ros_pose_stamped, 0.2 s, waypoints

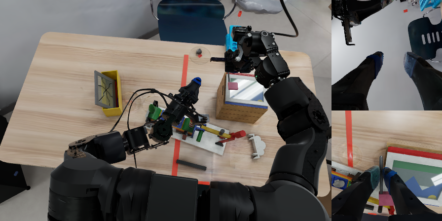R 436 -129 205, 23 12 -97, 13 -99 -9, 4. L 371 -24 217, 90 -44 0, 12 24 -96, 29. Camera -6 22 863, 38 5 -92, 13 -99 0
right_pose: {position: {x: 0.4358, y: -0.1293, z: 0.2045}, orientation: {x: -0.989, y: -0.059, z: -0.122, w: 0.051}}
right_gripper: {position: 0.0041}
left_pose: {position: {x: 0.3714, y: -0.0243, z: 0.2172}, orientation: {x: -0.289, y: 0.644, z: -0.546, w: 0.452}}
left_gripper: {position: 0.0290}

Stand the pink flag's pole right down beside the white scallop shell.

right_pose: {position: {x: 0.4536, y: -0.0756, z: 0.2247}, orientation: {x: -0.983, y: -0.061, z: -0.146, w: 0.094}}
right_gripper: {position: 0.0000}
left_pose: {position: {x: 0.3714, y: -0.0246, z: 0.2175}, orientation: {x: -0.290, y: 0.643, z: -0.546, w: 0.452}}
left_gripper: {position: 0.0282}
